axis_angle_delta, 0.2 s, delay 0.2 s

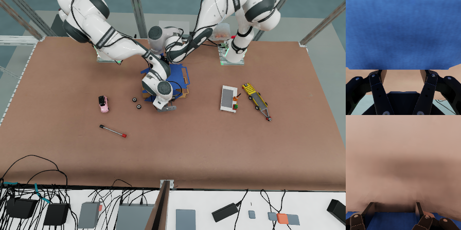R 428 -31 7, -20 -3 -98, 17 -99 0, 70. L 169 -77 106, -24 -4 -97, 17 -99 0, 68. Camera 839 28 932, -32 0 -95, -2 100 1

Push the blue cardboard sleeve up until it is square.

right position: -0.2 0.1 0.2; rotation: 0.22 0.97 0.09 0.4; gripper: 7.0
left position: 0.2 0.6 0.4; rotation: -0.31 0.80 -0.51 1.5
